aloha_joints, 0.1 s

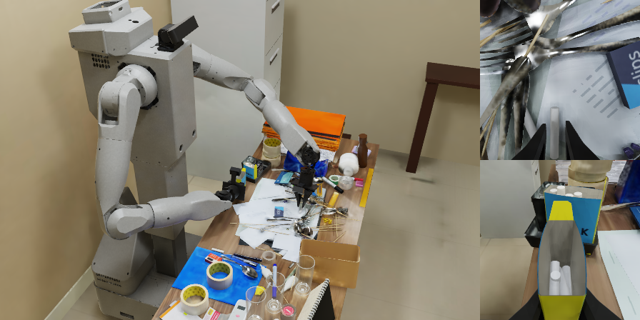R joints -6 -34 54 102 -14 -2 37, 320 114 39, 0 96 -29, 100 0 0, 25. L joints 52 35 -74 -78 3 27 62, 606 67 43, -3 -35 -93, -100 10 0, 16. Camera 890 -1451 1310, -28 78 -56, 94 34 0
[0.913, 0.610, -1.298, -1.356, 0.052, 0.476, 1.079, 0.18, -0.107, -0.589, 0.947, 1.780, -0.240, -0.028, 0.641, 0.28]

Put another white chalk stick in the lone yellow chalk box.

[0.911, 0.604, -1.305, -1.345, 0.043, 0.465, 1.073, 0.19, -0.107, -0.589, 0.947, 1.780, -0.240, -0.028, 0.641, 0.25]
